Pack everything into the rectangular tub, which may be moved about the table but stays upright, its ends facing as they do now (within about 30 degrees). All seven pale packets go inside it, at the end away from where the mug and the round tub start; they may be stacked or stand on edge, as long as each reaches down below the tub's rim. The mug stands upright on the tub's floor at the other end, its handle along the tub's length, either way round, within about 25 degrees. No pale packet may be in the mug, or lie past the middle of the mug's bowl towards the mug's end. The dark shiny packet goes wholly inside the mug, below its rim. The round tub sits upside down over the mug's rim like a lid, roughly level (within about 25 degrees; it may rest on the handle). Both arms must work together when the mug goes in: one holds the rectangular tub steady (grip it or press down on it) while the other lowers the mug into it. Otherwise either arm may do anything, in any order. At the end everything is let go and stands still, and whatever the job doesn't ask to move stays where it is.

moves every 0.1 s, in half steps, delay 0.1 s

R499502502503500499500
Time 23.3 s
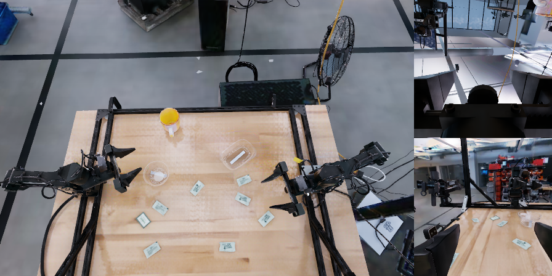C566 R545701288403496477477501597080 L435701320591495542459513590080

R495504504509502496500
R492508511519506490500
R486514518527508483500
R482520525534508477500
R480526530540506471500
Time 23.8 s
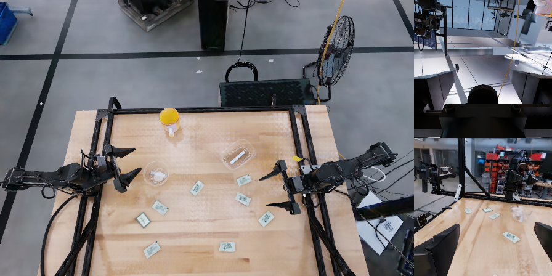C566 R542704291402510482481486597080 L435701320591494542459513590080

R479530536544506464500
R479536541542504459500
R480538546539502455500
R482542552537498452500
R484544552531496449500
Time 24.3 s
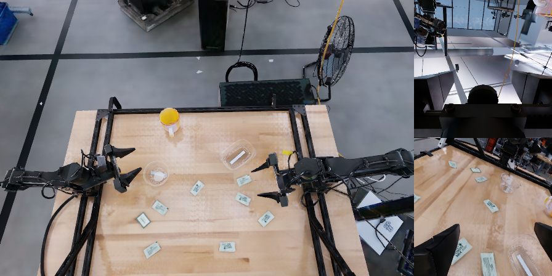C566 R538713302413549495473461588080 L435701320591494542459513590080

R487546554523492449500
R491546556515490449500
R494546558508490450500
R497544557503488456500
R502542553495488461500
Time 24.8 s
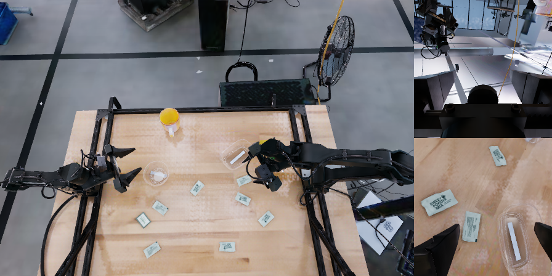C566 R536725316444583497449468580080 L435701320591494542459513590080

R503538549491490466500
R504532545488492471500
R505530539487494477500
R505524530489494483500
R504518522490494488500
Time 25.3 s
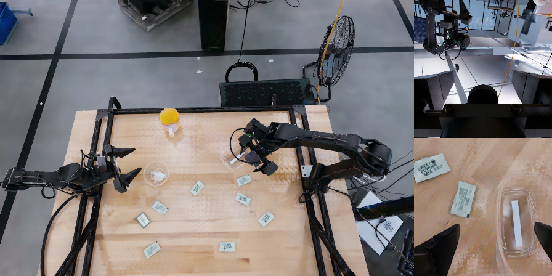C566 R537733327464592485439489578080 L435701320591494542459513590080

R504510514494498495500
R502504505
hold
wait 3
L503504495503502504500
L512516481506510514500
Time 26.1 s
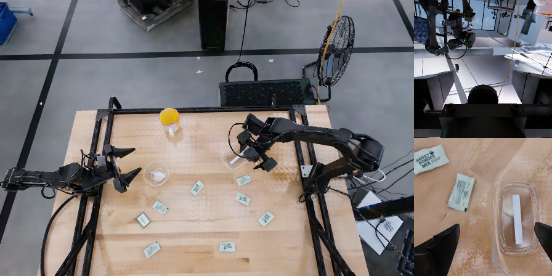C566 R537735328467593482437493577080 L435701319591495541460513591080

L523532465513522527500
L531548446520536540500
L532564431524546549500
L525578418526554554500
L514586408524560558500
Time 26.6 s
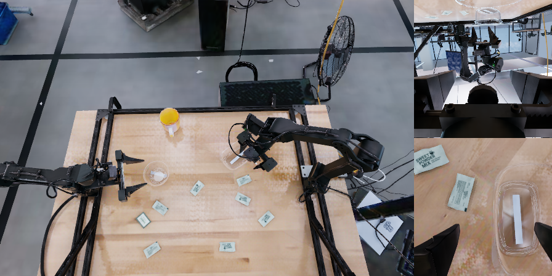C566 R537735328467593482437493577080 L442714305596524513490487599080

L498590404519566558500
L483590403514568555500
L471584410507566551500
L461572419503562547500
L458558430499554540500
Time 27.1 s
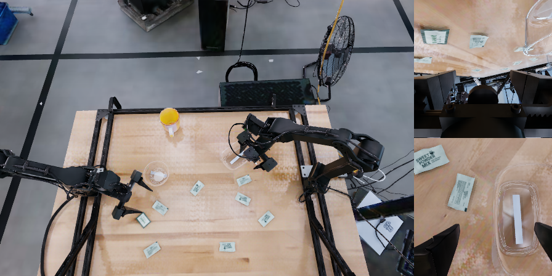C566 R538735328467593482437493578080 L437736283568566468552487585080

L458546442497544532500
L468528458494532524500
L481516476495520513500
L494506490497508505500
hold
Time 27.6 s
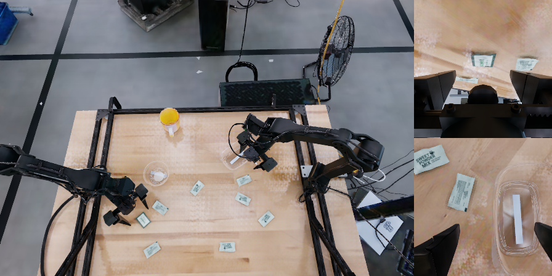C566 R538735328467593482437493578080 L430743274545575452572501569080

hold
hold
hold
R500502500500500500460 L500512500500500500478
R498502499500500500460 L500524500500500500478
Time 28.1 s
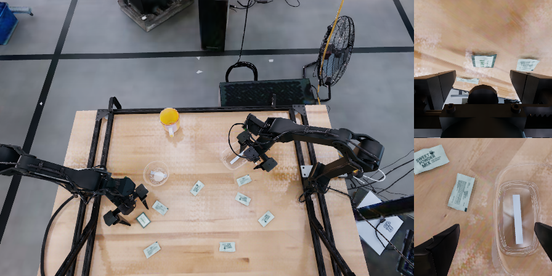C566 R538735328467593482437493578067 L430744274545575452572502569072

R499506497498498499465 L498528499500500500487
R499504497498498499485 L498520499
R500510500500500500495 L498514499
R500516500 L500512500
R500520500 L500510500
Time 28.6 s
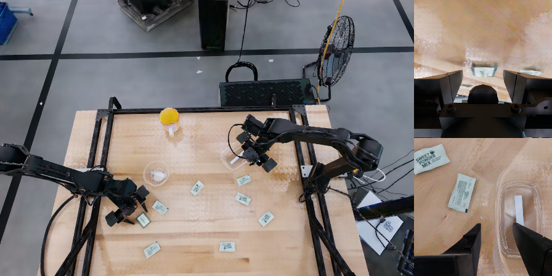C566 R537737328467592481437493577033 L430749273545575452572501569059

R500518500 L499510502
R500518500 L499508502
R500516500 L500508500
R502514501 L500506500
R502508501 L497506501
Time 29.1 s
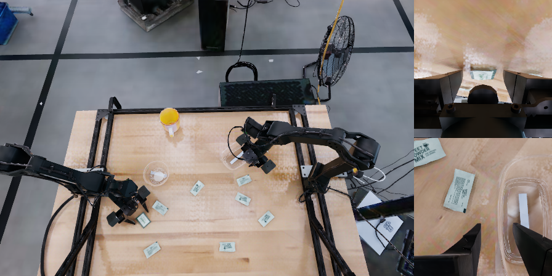C566 R537741328467592481437493577033 L431750273546575452572501569059

R500504500500500500467 L496506500
R500502500500500500467 L497504501
R500500500501500498480 L496504503
R500500500501500498493 L497502501
R499500502500500500493 L496504500
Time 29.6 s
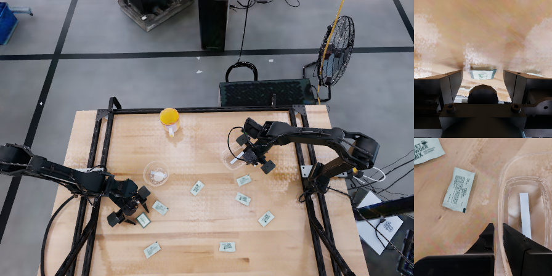C566 R537741328467593481437493577008 L431750273546574451572501569059

R500500500500500500493 L496504500
R500496500 L495504502
R500492500 L497504501
R500490500 L497506501
R499490502 L495504502
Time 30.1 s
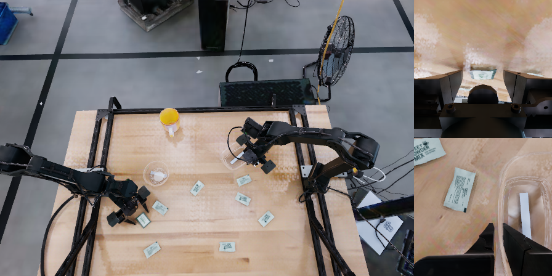C566 R538740328468593481437494577008 L431750273546574451572501569059

R500490500 L495504502
R500490500 L495506502
R500490500 L497504501
R499490502 L496504500
R499490502 L496504500
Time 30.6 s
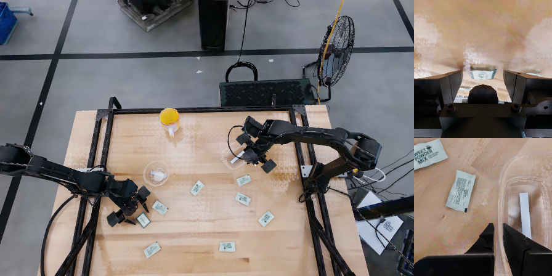C566 R538738328468593481437494577008 L431750273546574451572501569059

R499490502 L496504503
R500490500 L496504503
R498490499 L497504501
R500494500 L496504500
L496504500
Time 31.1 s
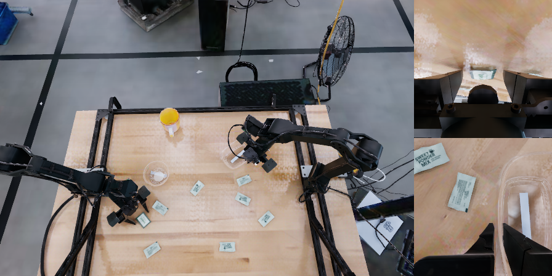C566 R537736328468593481437494577008 L431750273546574451572501569059

L496506500
L496506503
L495504502
L496504500
L497504501
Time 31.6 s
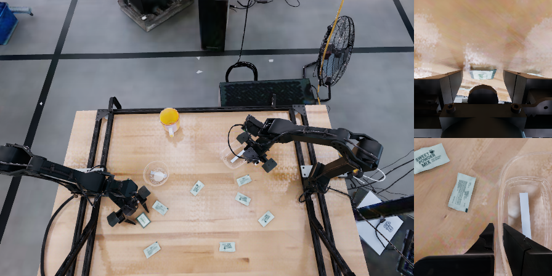C566 R537736328468593481437494577008 L431750273546574451572501569059

L495504502
L496504503
L497506501
L497504501
L495504502
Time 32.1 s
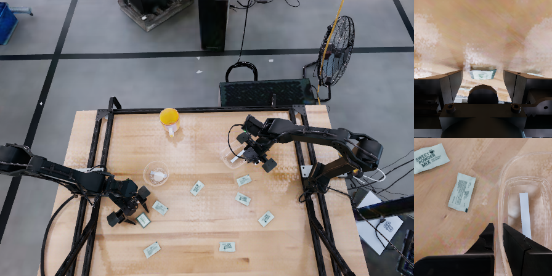C566 R537736328467593481437494577008 L431750273546574451572501569059

L496504500
L495506502
R489498503 L495506502
R462494507500506500493 L497504501
R428490512501512498493 L496504500
R399490512501518498493 L495504502
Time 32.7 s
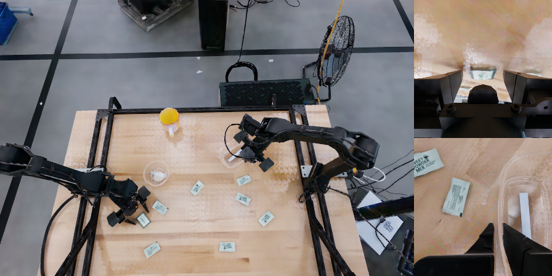C566 R530735329467593483440494580008 L431750273546574451572501569059

R374492508500522500493 L496504503
R365498499500524500493 L497504501
R366504488499524502493 L496504500
R382510483499522502493 L496504500
R406512480499518502493 L496504503
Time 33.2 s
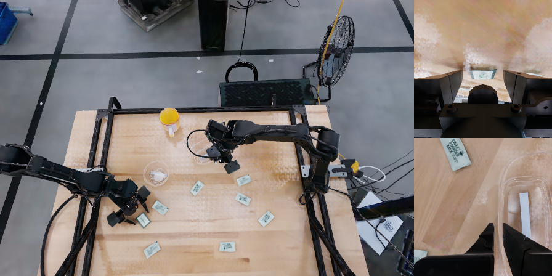C566 R499736328465593490456494590008 L431750273546574452572501569059

R442510485499512502493 L496504503
R477506492 L496504500
R496502500 L496504500
L496504500
L497506501
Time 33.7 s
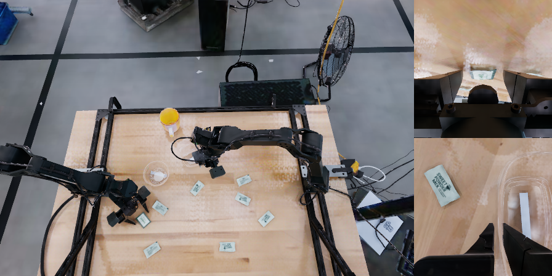C566 R492737327464593491461493592008 L431750273546574452572501569059

L496506503
L496504503
L496504500
L496504500
L495504502
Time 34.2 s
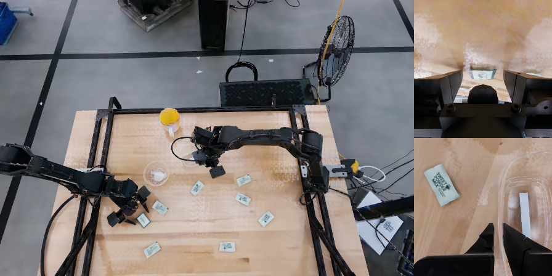C566 R492737327464593491461493592008 L431750273546574451572500569059

L495504502
L497504501
L497504501
L495504502
L497504501
L497506501
R500510500 L496502500
R500522500 L496498503
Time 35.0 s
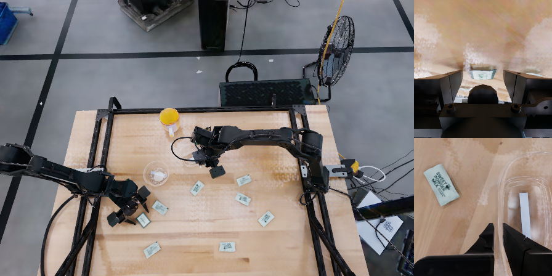C566 R492738327464593491461493592008 L431750273546574451572500569059

R498520499 L495498502
R501516498 L497500501
R501514498
R500510500500500500521 L497500501500500500472
R500506500500500500521 L500500500500500500472
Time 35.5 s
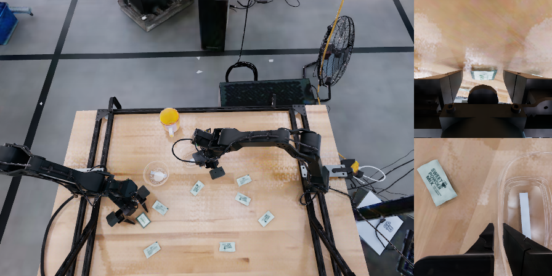C566 R492742327463593492461493592011 L430750273545575452572501569048

R502504501500500500517 L500500500500500500483
R500498500 L500500500500500500494
L500500500500500500494
L498500499500500500494
L500500500500500500504
R500492500 L500498500
R500484500 L500496500
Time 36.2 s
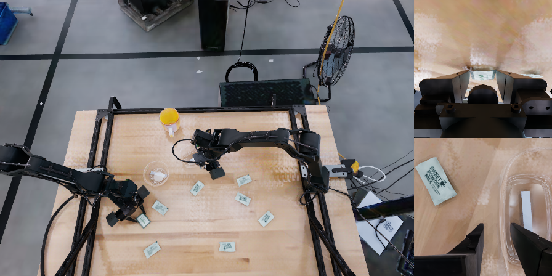C566 R492742327464593492461493592028 L430750273545575452572502570037

R497480501 L500494500
R500482500 L500494500
R500486500 L500494500
R500488500 L500494500
R498488499 L502496501
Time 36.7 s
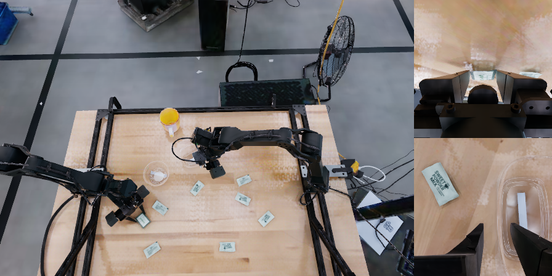C566 R492738327464593492461493592028 L430748274545575452572502570037

R500492500 L500498500
R500486500500500500524 L501486498
R500480500500500500524 L501474498
R500474500500500500514 L503470499
R500484500 L502482501
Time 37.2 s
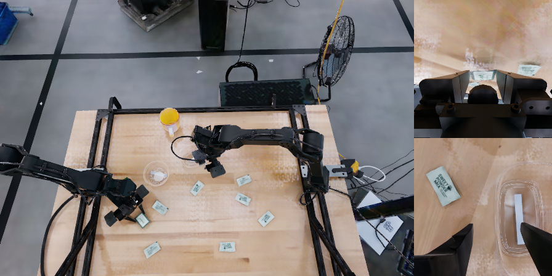C566 R492735327464593492461493592051 L430745273545575452572502569037

R500494500 L502492501
hold
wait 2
R516504490500500496500
R562514467500502482500
R622526444501506464500
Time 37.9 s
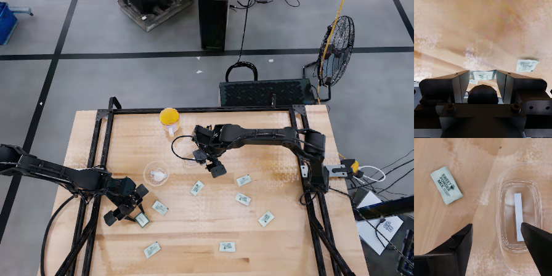C566 R496734324468594492461494592051 L430744274545575452572502570037

R664530433504508454500
R679530443508508455500
R661524460512506461500
R607516477509504473500
R545506492504502488500
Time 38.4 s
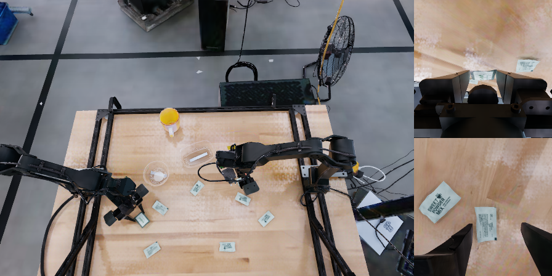C566 R534739312501600499465501594051 L430744274545575452572502570037

R510500498
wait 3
L504498502
L509494505502496501500
L519488510501490503500
L531482519502486505500
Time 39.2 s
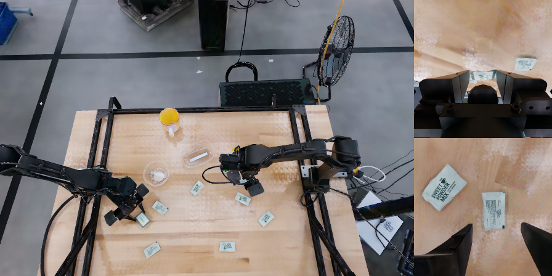C566 R535739311502600499465501594051 L432742274545576454570502571037

L541476529502480510500
L548470537502476513500
L555466545502472513500
L558464553503470515500
L562462562502466517500
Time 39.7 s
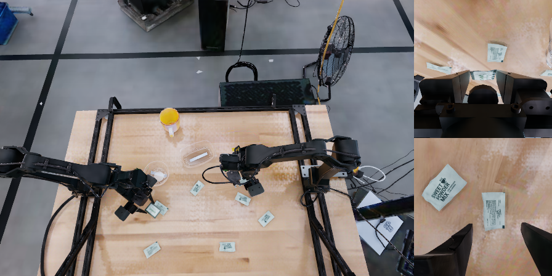C566 R535739311502600499465501594051 L444735284546582465553506584037

L562460571502464517500
L562460580502462517500
L560460588501460519500
L555462597500458521500
L550464603500458521500
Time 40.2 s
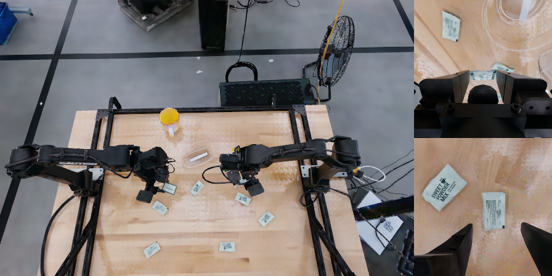C566 R535739311502600499465501594051 L458726302542589480525511596037

L540468609502456522500
L533470614502456522500
L523474616500456521500
L514478616499458520500
L503482615499458520500
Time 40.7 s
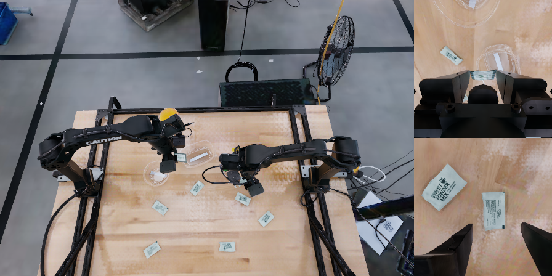C566 R535739312502600499466501594051 L467719332528596495482510598037

L493484612500460518500
L487488606500462518500
L482490599498464517500
L474494593498466517500
L471496582499468515500
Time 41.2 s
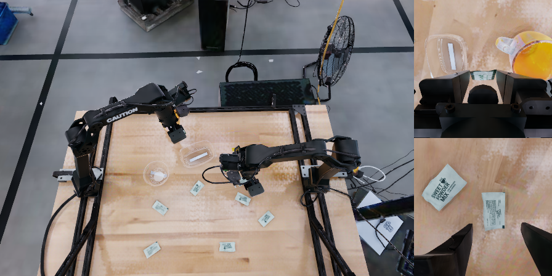C566 R535739312502600499466501594051 L464716358513599500450506587037

L469498572500472513500
L469500563499476511500
L473500551500480509500
L477500540499484506500
L482502529499488506500
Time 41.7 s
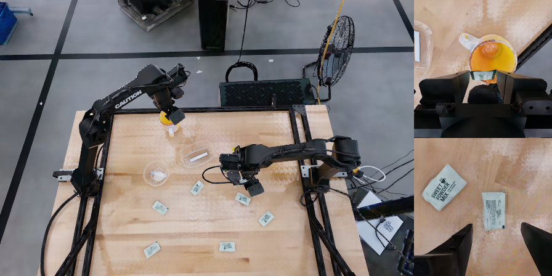C566 R535739312502600499466501594051 L456716373503600502434501575037

L489502517500492504500
L496500507
hold
hold
hold
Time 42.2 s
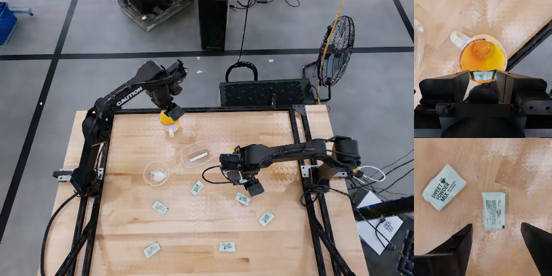C566 R535739312502600499465501594051 L455716375502600502431500573037

hold
R498512499500498500496 L500508500
R500524500 L500516500
R500532500 L499520502497500501500
R500532500500498500500 L499518502
R500530500 L500518500
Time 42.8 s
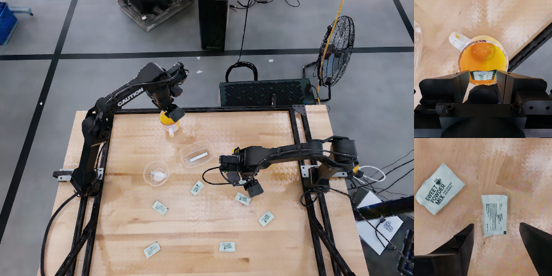C566 R535744312502600499465501593048 L455719375501600501431500573037

R500526500 L500518500
R500520500 L502522501499500502500
R500514500 L500526500
R500512500 L500530500496500503500
R500510500 L500528500
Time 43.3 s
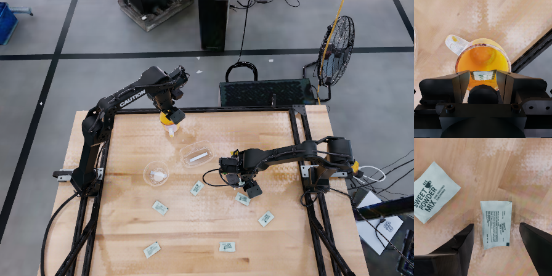C566 R535749312502600499464501593048 L455725375500600500431500573037

R500508500 L501526503
R500506500 L500530500
R502508501 L500530500
R503506499 L500526500
R502504501 L500512500500500500514
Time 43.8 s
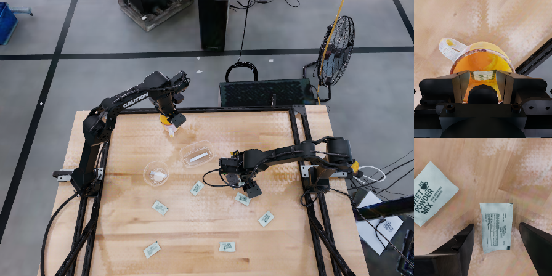C566 R535750312501600500464501593047 L455732375499600499431500573037

R502506501 L500504500500500500507
R502506501
R503504499
R503504499
R503504499
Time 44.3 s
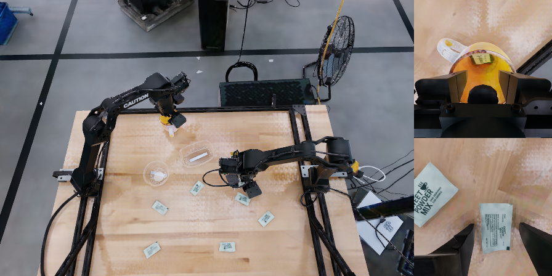C566 R535750312501600500464501593047 L455732375499600499431500573044

R503504499 L497490501
R503506499 L498482499
R503504499 L500478500
R503504499 L500480500
R503506499 L500480500
R503504499 L500484500
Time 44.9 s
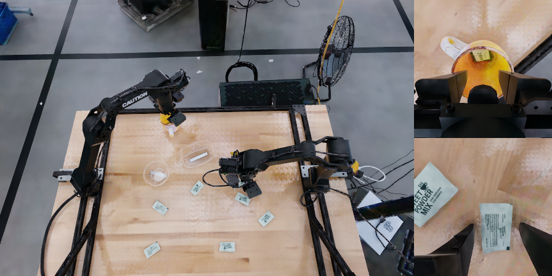C566 R535750312501600500464501593047 L455728375499600499431500573044

R502504501 L500484500
R502504501 L499486497
R503504499 L500488500
R503504499 L500490500
R503506499 L500490500
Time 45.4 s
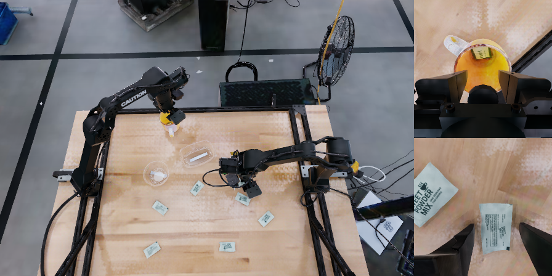C566 R535750312501600500464501593047 L455724375499600499431500573044

R503504499 L499492497500500500508
R503504499 L498492499500500500508
R502504501 L500492500499500502505
R503504499 L500490500
R503504499 L497490501
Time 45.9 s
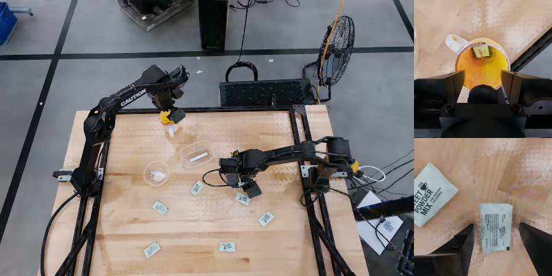C566 R535750312501600500464501593047 L455722375499600499431500573051

R503504499 L498490499
R503506499 L500490500
R503506499 L500492500
R503504499 L499492502
R503504499 L500494500
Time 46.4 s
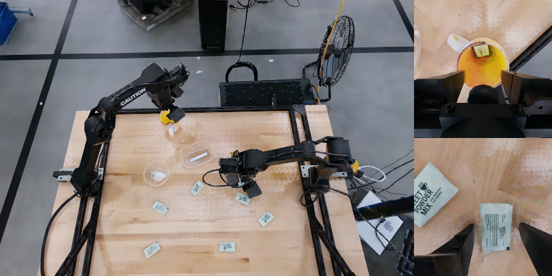C566 R535750312501600500464501593047 L455720375499600499431500573051

R503504499
R503504499
R503504499
R503506499
R502504501
R503504499
R503504499
R503504499
R502504501
R502504501
R503504499
R504504500
R503504499
R503506499
R503506499
R503504499 L505500496
R504504502 L516504479
R503504499 L532506456
R503504499 L545510431500502500500
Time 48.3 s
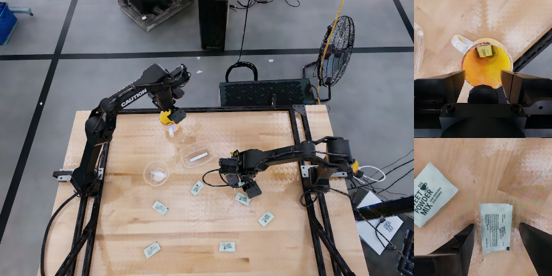C566 R535750312501600500464501593047 L458721371498600499432500573051

R503504499 L555512409501504498500
R502504501 L557514388501506498500
R504506502 L556518367
R503504499 L550520350500504500500
R503504499 L539524335498504499500
